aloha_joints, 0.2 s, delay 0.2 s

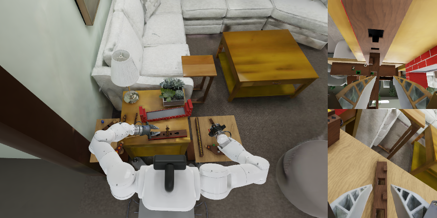R joints -60 -26 14 -78 47 0 -14, 491 -405 57, 77 0 -64, 36 -83 43, 35. L joints 25 -51 36 -58 107 33 38, 445 66 88, 17 -85 -50, 98 21 -3, 27. Camera -98 8 1389, 50 1 -87, 0 -100 -1
[0.429, -0.883, 0.631, -1.009, 1.866, 0.575, 0.660, 0.25, -1.049, -0.454, 0.246, -1.368, 0.828, 0.007, -0.245, 0.32]

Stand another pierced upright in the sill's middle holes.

[0.414, -0.766, 0.644, -1.116, 1.837, 0.509, 0.533, 0.24, -1.052, -0.510, 0.245, -1.309, 0.820, 0.008, -0.277, 0.32]
